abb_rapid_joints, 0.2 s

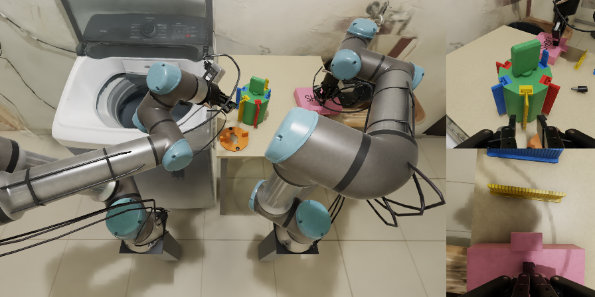R joints 60 -95 103 -98 -90 -34, 457 -413 931, -1 0 -100, -7 100 1, 1. L joints 29 -114 126 -146 -86 -184, 362 -34 1025, 40 -58 -71, -82 -57 0, 31. Camera -184 3 1611, 52 -1 -85, 0 -100 2
T_ROB_R: MoveAbsJ [59.9,-94.6,103.1,-98.2,-90.2,-34.1], vmax, fine, tool0;
T_ROB_R: g_MoveTo 0.5;
T_ROB_L: MoveAbsJ [29.5,-114.3,125.7,-146.4,-86.1,-184.0], vmax, fine, tool0;
T_ROB_L: g_MoveTo 31.2;

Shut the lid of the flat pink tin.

T_ROB_R: MoveAbsJ [60.0,-94.7,100.5,-95.1,-90.2,-33.1], vmax, fine, tool0;
T_ROB_R: g_MoveTo 36.0;
T_ROB_L: MoveAbsJ [29.1,-112.6,126.5,-148.9,-85.5,-184.5], vmax, fine, tool0;
T_ROB_L: g_MoveTo 31.7;
